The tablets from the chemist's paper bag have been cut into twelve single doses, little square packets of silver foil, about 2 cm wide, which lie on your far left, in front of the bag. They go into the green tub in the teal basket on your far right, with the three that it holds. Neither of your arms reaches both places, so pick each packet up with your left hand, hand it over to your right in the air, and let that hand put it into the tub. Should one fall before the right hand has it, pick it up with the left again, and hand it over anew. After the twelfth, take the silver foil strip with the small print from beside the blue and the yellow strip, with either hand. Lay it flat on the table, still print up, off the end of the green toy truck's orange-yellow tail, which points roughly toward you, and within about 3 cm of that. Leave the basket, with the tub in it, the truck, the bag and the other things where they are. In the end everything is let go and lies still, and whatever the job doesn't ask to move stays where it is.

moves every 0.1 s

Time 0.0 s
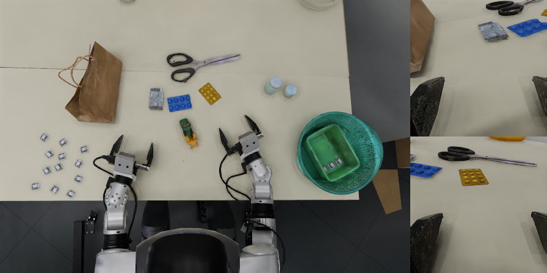C580 R532710298458521588589492544082e549690212 L462707282523526594596507474082e455689193

L491489497497497500460
L483477493494494499460
L466471488489488498468
L455472484485484498487
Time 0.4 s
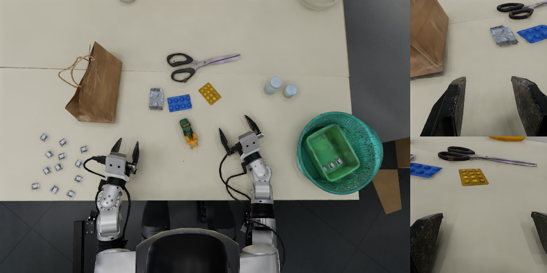C580 R532710298458521588589492544082e549690212 L455699280516534593598504482039e453689193

L443488478480481497500
L437502475478479497500
L439515473478479497500
L444518473480480497500
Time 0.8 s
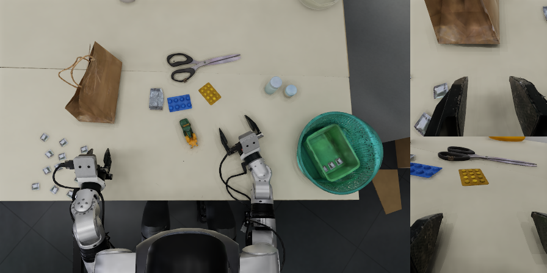C580 R532710298458521588589492544082e549690212 L438699274499552585600500502037e449689197

L455517476485484497500
L462515479488487498500
L476508487493492499500
L486504493496495500500
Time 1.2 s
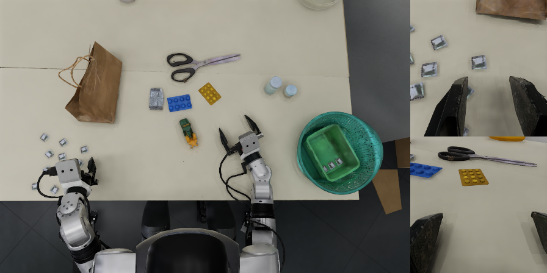C580 R532710298458521588589492544082e549690212 L426703267488564576599499516037e445687198

L494501497
L496500499
L496499499
L496499499
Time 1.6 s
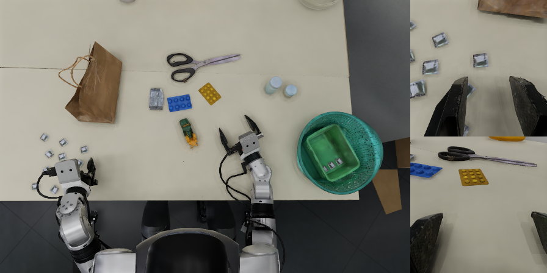C580 R532710298458521588589492544082e549690212 L425704267488565575598498517037e445687198

L496499499
L498500499
L499500500
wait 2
L498505504
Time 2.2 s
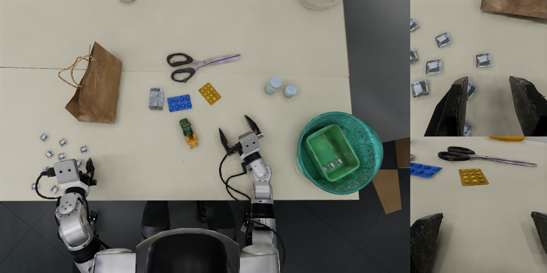C580 R532710298458521588589492544082e549690212 L424704267487565575598499518037e445687198

L497509509500498500500
L497512513
L497513514500497500500
L498515513
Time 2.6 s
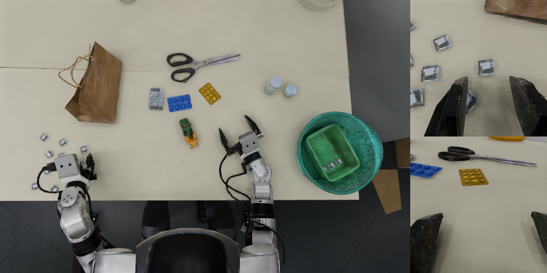C580 R532710298458521588589492544082e549690212 L423708271485565574598498521037e446688201

L498515514
L499512510
L500509507
L501506504
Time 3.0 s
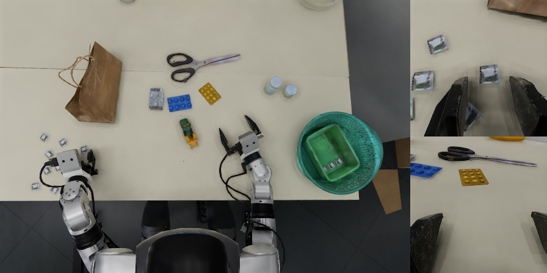C580 R532710298458521588589492544082e549690212 L422712274485566574598498522037e446689203

L502504503
L502502502
L502501501
L502500501
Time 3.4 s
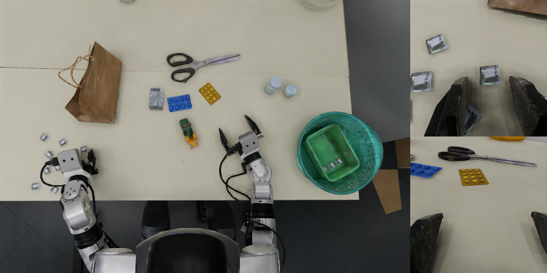C580 R532710298458521588589492544082e549690212 L422712274485565574598498522037e446689203

L502500501
L503501501
L502500501
hold
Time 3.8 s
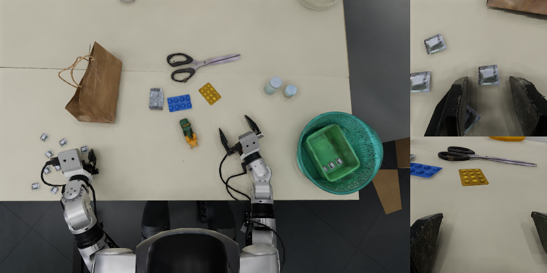C580 R532710298458521588589492544082e549690212 L422712274485565574598498522037e446689203

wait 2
L501501500
L500502500
L500502500
L499503499
L499503499
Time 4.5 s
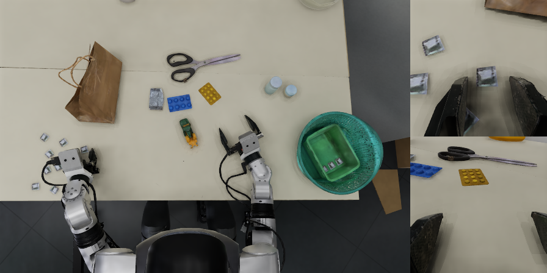C580 R532710298458521588589492544082e549690212 L423712275485565575598498521037e447689203

L499503498
L500503498
L500503498
L500503498
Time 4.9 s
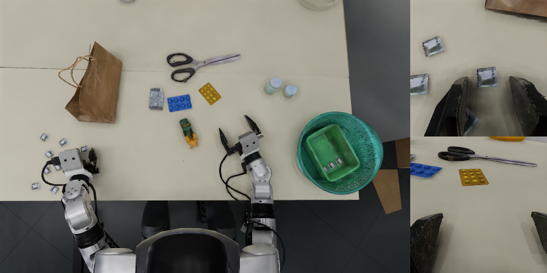C580 R532710298458521588589492544082e549690212 L423712275485564575598498521037e447689202

L500503498
L500502498
L500502498
L500502499
L500502499
L500502499
L500501499
L500500498
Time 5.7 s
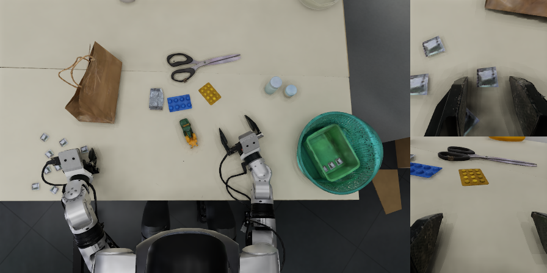C580 R532710298458521588589492544082e549690212 L422712275485564575598499521037e447689202

L500500498499500500475
L500500498499500500475
L501500499500500500485
L500500499500500500493
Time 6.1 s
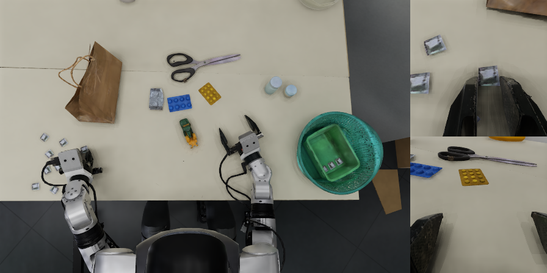C580 R532710298458521588589492544082e549690212 L422712274484565575598499522019e447689202

L500500500500500500493
L501500500500500500493
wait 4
L500493500
L500486500
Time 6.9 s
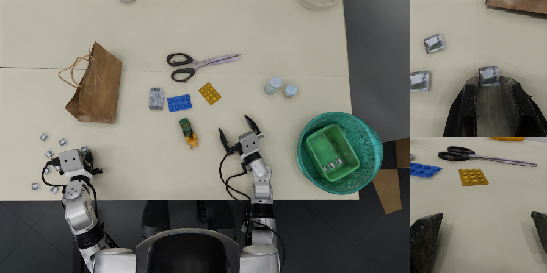C580 R532710298458521588589492544082e549690212 L423712274484566573598499522019e447689202

L508473501503504500490
L516460505508507501490
R500490496497497502460 L531454508515513502490
R500481491493495504460 L541457509518517502490
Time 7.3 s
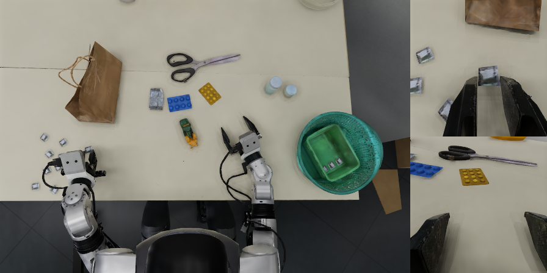C580 R532709298457523587589493546059e550689212 L430703273492561578599497513019e447689201

R499473488488490507460 L552464509521521502490
R497471487485488509473 L561468511524524501490
R497469485482485511485 L566472511525524501490
R495467483480484513495 L566471512526524501490
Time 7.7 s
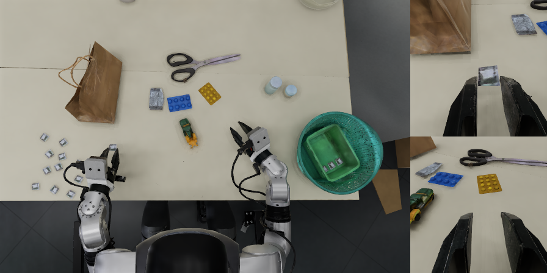C580 R532700294444532577582507557023e557686213 L447697274511546588599496490019e450688194

R493467481479483513500 L567472511525524502490e503496486
R491468479478483513500 L568474508525524501504e501497493
R488470477478483513500 L569477506524524501490
R486471476477484513500 L569478505524524500493
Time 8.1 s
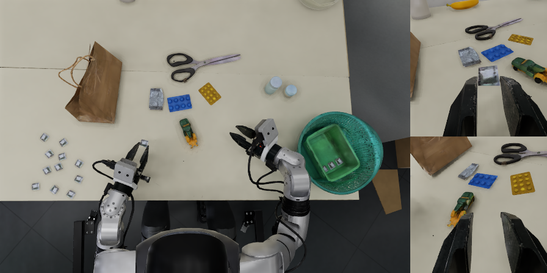C580 R529689288426539555567532567023e565679221 L469691276535523591593503463019e452687190

R482475475477484513500 L569479503524524500493
R480478475477484513500 L569479502524524500493
R478484479479485512500 L564481500521522500490
R478489482481486511500 L559483499519520500490
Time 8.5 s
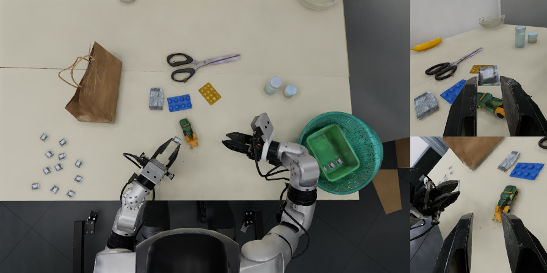C580 R520680279411538526545559567023e566674231 L494685278560501580579517440019e454690197

R477496489485489508500 L549486499513514500490
R476500494489492507500e495496512 L542487499509509500490
R484500498494496504500e498496506 L525489498505504499490
R493498499497498503500 L513492498504502499490
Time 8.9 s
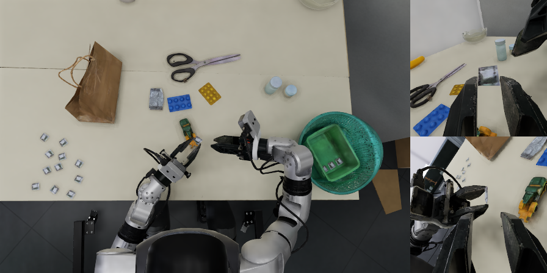C580 R513681277407536513536569563023e564673234 L505684278567496574573522435019e457692202

R498496501 L505493498503501499490
R501496502 L504492499503501499490
R501495502 L504491499503501498490
R501495502 L503490499504501498490
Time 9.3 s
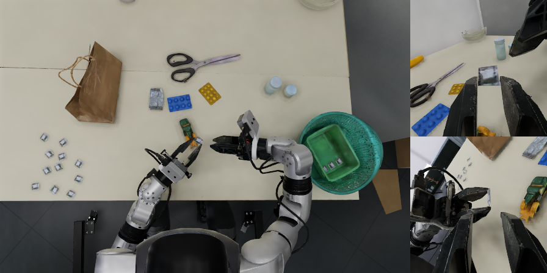C580 R513681277407535513535570563023e564672234 L506684278568497574572522435019e457692202

R501496501 L503491499504501499490
R501497501 L502494500
R501498501 L501497500
hold
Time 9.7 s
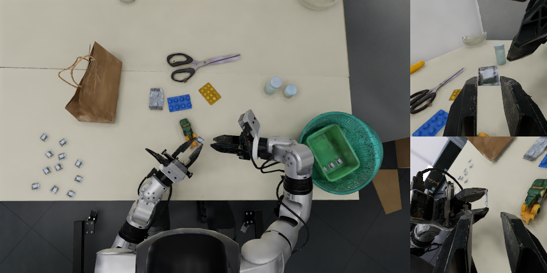C580 R513680277407534513535570563023e564672235 L506682278568494573572523435019e457692202

hold
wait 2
R493502502
R487504505
R484506505
